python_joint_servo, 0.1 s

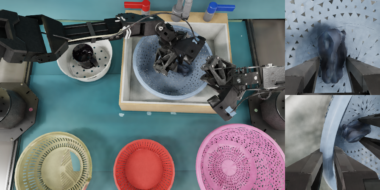R joints -9 -22 58 -27 29 -45, 92 -199 93, 29 42 -86, 48 71 51, 7. L joints 22 45 -26 -27 54 69, 158 -126 48, -21 -45 -87, -83 55 -8, 32. Camera -129 3 677, 28 0 -96, 0 -100 0
right.servo_j([-0.157, -0.390, 1.010, -0.469, 0.511, -0.783])
right.gripper.move(0.007)
left.servo_j([0.384, 0.780, -0.461, -0.474, 0.935, 1.204])
left.gripper.move(0.032)

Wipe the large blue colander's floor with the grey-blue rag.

right.servo_j([-0.153, -0.383, 1.010, -0.467, 0.513, -0.789])
right.gripper.move(0.000)
left.servo_j([0.384, 0.776, -0.453, -0.453, 0.976, 1.168])
left.gripper.move(0.000)
